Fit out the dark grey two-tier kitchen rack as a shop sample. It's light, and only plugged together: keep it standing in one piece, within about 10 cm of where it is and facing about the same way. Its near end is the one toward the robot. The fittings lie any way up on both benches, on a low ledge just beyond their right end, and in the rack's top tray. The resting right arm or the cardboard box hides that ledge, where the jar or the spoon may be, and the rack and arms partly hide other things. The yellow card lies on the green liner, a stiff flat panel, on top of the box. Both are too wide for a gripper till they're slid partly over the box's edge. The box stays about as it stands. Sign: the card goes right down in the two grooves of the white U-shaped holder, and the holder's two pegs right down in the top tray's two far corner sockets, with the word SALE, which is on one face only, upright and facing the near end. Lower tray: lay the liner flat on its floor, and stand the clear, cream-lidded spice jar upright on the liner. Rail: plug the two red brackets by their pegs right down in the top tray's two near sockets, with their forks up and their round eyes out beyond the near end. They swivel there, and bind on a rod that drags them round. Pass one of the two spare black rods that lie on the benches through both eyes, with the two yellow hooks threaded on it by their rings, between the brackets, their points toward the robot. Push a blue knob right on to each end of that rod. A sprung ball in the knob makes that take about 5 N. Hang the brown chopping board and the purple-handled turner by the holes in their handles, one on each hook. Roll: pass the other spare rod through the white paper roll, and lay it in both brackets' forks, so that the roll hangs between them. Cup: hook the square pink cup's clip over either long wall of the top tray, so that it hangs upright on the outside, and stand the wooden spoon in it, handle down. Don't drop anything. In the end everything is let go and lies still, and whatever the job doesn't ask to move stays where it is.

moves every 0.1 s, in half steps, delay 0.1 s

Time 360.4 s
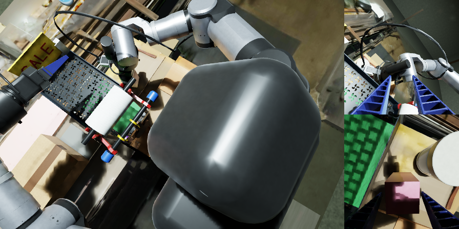C580 R451718339477597502515501599078e525630344 L428626316546531583566426491042e432617209

hold
R499500496
R500500494
R500500494
hold
hold
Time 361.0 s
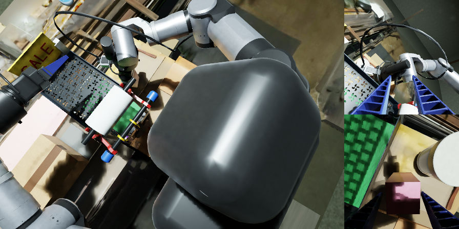C580 R451718338477597502515501599078e525630344 L428626316546531583566426491042e432617209

hold
R501514499
R501530501
R503536503
R501534504
R499528501
R499526501
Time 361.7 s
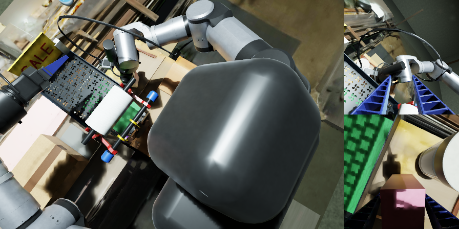C580 R451725339477597502515502599078e524633342 L428626316546531583566426491042e432617209

R500516500501502499460
R501506501501502499460
R501500501500500500460
R501500501500500500460
R501500501500500500460
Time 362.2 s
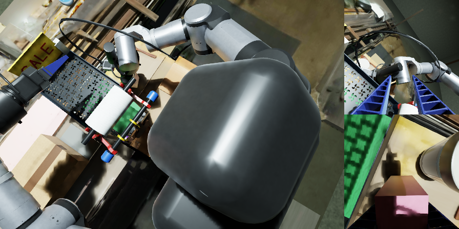C580 R451728338478597502516501599055e523634341 L428626316546531583566426491042e432617209

R501500501500500500460
hold
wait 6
L497498481504502502535
L496494463507502502535
L489490434510504502521
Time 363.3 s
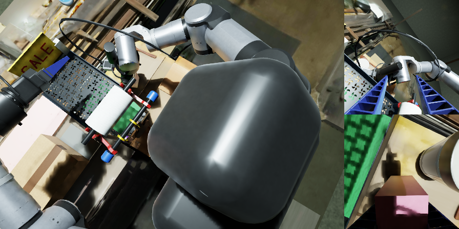C580 R451728339478597502516501599055e523634341 L428626314547530583567426489064e432618207

L491486416514506503500
L483484393518506505500
L485482378520508506500
L484484385518508505500
L486486396517508506500
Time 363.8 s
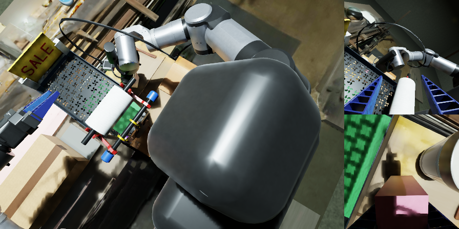C580 R451728339478597502516501599055e523634341 L425622289552519583568432474076e432623190

L487488415514506503500
L486490429511502503500e510510469
L492494450507502502500
L493494466507502502500
L495496483
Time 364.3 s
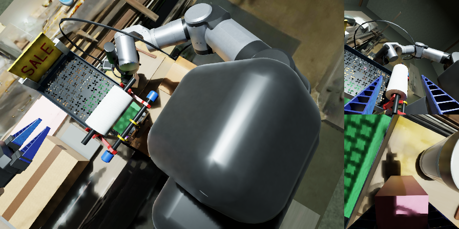C580 R451728339478597502516501599055e523634341 L423619271555512582569437463076e434625181

L496498493
hold
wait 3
R500476500
R500454500
R496426498499500501490
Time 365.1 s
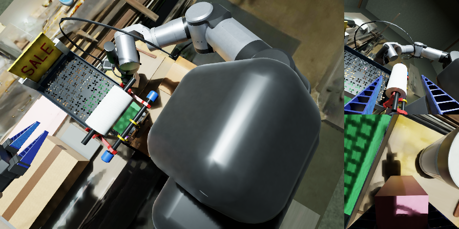C580 R452725339478598502516501599055e524633342 L422619269555512583569438463076e435625180

R496410493496502501490
R493384490493504501490
R491366484490506501490
R488352484489506502490
R491348481486506502490e498456513
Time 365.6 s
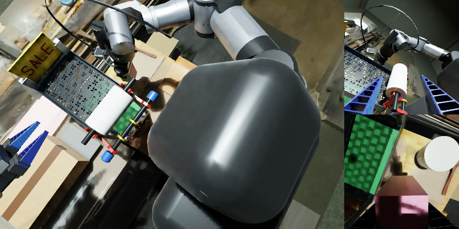C580 R452699336479598496520508598055e525621348 L422619269555512583569438463076e435625180

R491346481486508502490e491454508
R491348478486510502490
R488350475484510501490
R486352470479512501490
R479364454472516499490
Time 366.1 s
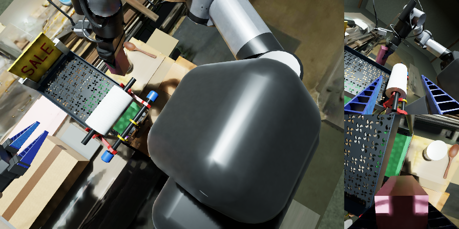C580 R451661330480596483529522593055e522608350 L422619269555512583569438463076e435625180

R474376439468520497490
R468396424461522496490e471448480
R464408414456524497490e478458482
R461436413454528494490
R457452401449528495490
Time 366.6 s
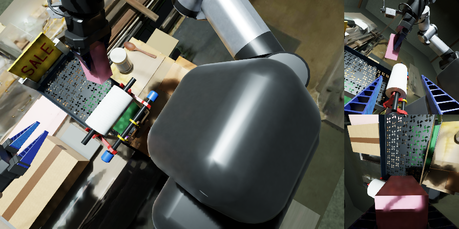C580 R444633311477586455548550572055e515597346 L422619269555512583569438463076e435625180

R458464398448528494490
R458470395448526494490
R462474399451524494490
R466476407454522494490
R472478422462518497490
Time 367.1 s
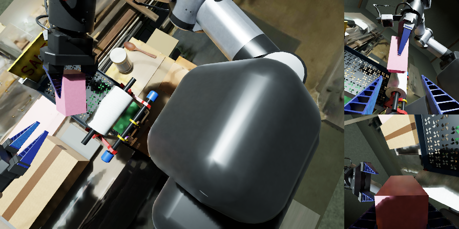C580 R433624286466560428565571528055e513607344 L422619269555512583569438463076e435625180

R479482435468516497490
R485486454477510499490
R491492467486506499490
R495492483493502498490
R499496493
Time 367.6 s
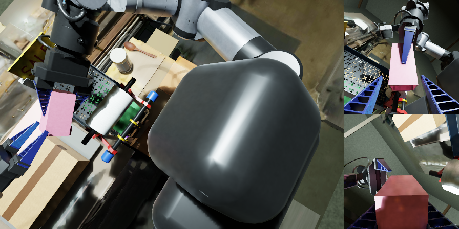C580 R428621274458545421569572505055e514615343 L422619269555512583569438463076e435625180

R500496497
R502496496
R502496496
R502498496
R502498496
R500498497
R500498497
R500498497
R500498497
R500498497
R500498497
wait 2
L514504512
L527508524499498499500
L531510531
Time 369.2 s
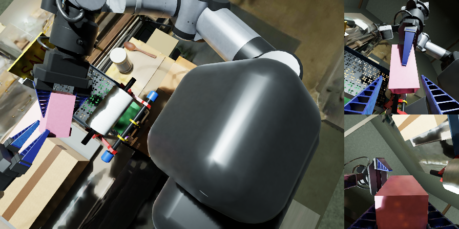C580 R428621273459545420569572505055e514615343 L424619271555512583569438463076e435626180

L528508531
L524506529
L520506525
L511504515500500500460
L505504506500500500460
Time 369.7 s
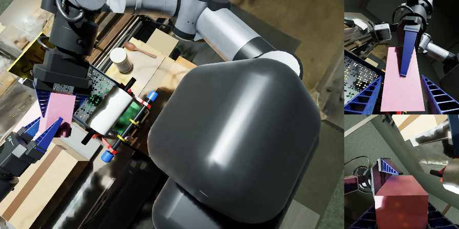C580 R428621273459545420569572505055e514615343 L429620277554512583569437464069e436629180

L503502503500500500460
L501502501500500500460
L501502501500500500460
L501502501500500500460
hold
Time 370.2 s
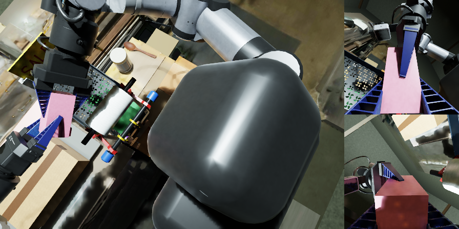C580 R428621273459545420569572505055e514615343 L429620277554511583569438463054e436629180

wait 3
R500498500500500500518
R500498500500500500518
R500498500500500500515
hold
hold
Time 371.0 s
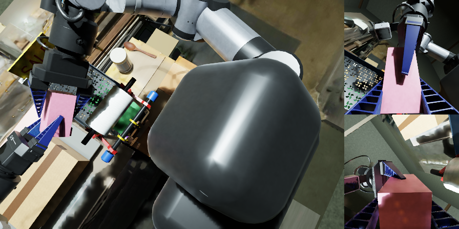C580 R428621273459544420569572505071e514615343 L430621277554512583569438464054e436629179

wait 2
R509492519 L492504497490494493490
R517484536 L485508492482488487490
R523478558499504501530 L475514485470478479490
R530482568499508499530 L470518479460472471490
R527512570495518494517 L463524474452466465490
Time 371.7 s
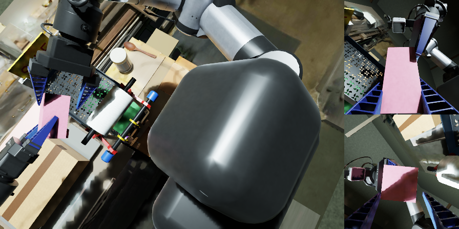C580 R432617281458544421569572503091e519615346 L426622276546519587563424483054e437626175

R520538566491524490500 L457530471446460460490
R520570574487534482500 L457534471445458458490
R519576586484540482500 L460536474444458459490
R520588590484542482500e599552513 L467540482445458458490
R520588590485544481500e593546504 L468542486447458457490e487464515
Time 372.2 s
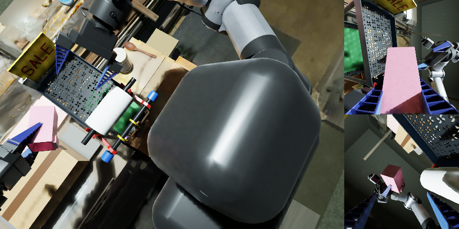C580 R437630301442542430574562475100e538621353 L415631269526548583523413543054e436613166

R522588589485544481500 L473550492449458457490e485476528
R520588587485544481500 L479552498449456457490
R519594583484544480500 L486562502451456456490
R519596580483542478500 L488564508455456457490
R518600576484542477500 L494570511455456457490
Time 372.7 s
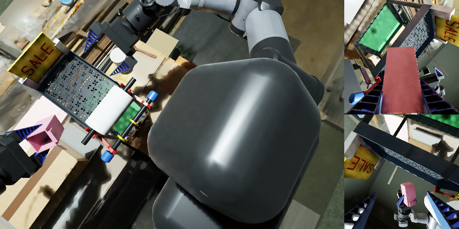C580 R441652324425544451566543438100e559629353 L410646267522574564465445576054e433607174

R517604574485544475500 L498572515456454459490
R516608567485542475500 L501570516458456460490
R514610563485542475500e515516489 L499566514460460463490
R513612561484542474500e503518492 L498558513467466470490
R510612556483540475500 L500550511474472475490
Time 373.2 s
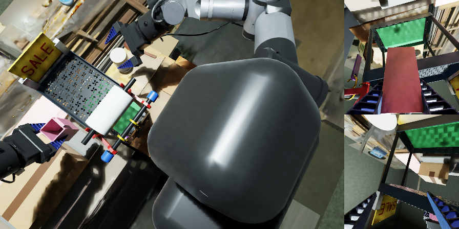C580 R444678343421556476541520411100e566631351 L410664271531585543425494565054e429609190

R510612556484540474500 L502544511485484487490
R509610554486540473500 L505542512493494495490
R506602548487536477500 L505528506
R505596544488534478500 L503516500
R496586531491522484500 L499504499
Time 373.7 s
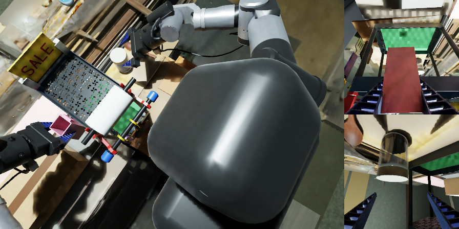C580 R446706357430571494508500400100e560636349 L412673274534586538419507558054e429612197

R485574516495512491500e456544470
R484556506499506496500e466538472
R486538502
R493516504
R497504500
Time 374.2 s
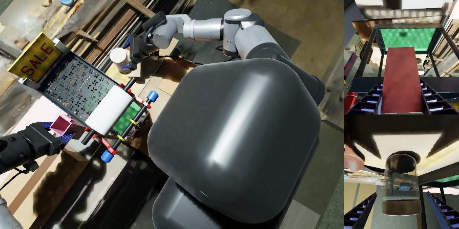C580 R443720360434575498500497400100e552644344 L411674274534586538419507558054e430612197

hold
hold
L504504510503502497490
L508508517504502496490
L507504513
hold
